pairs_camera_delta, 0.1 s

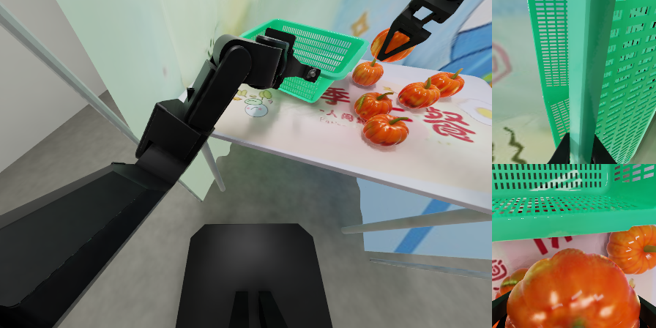R 347 -284 325, -1 20 98, 66 -74 15, 81. L 96 -286 376, 39 -59 70, -20 69 69, 14. Base. Camera 288, 0 -50 -87

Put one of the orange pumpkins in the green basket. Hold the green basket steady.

R: position x=-13 y=-21 z=+10 rotation rx=+0.1 ry=+0.3 rz=+0.2 grip=-5 | L: position x=-3 y=-1 z=+1 rotation rx=+0.0 ry=-0.6 rz=+0.0 grip=-5 | base forward=+0 left=+0 turn_left=+0.0
